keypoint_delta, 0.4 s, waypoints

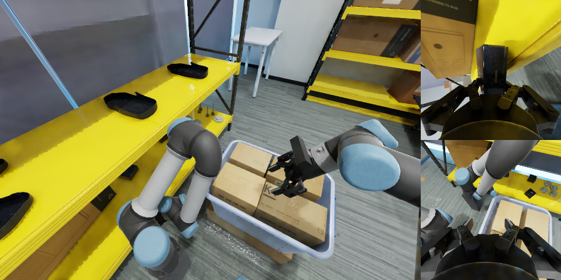R 216 480 285, -56 82 9, 16 0 99, 78. L -368 989 275, -81 45 -37, 42 89 18, 53. Camera 487, 1 71 70, 100 -1 0

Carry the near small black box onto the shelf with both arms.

R500500500501500505499500496 L549396544506465456528543491
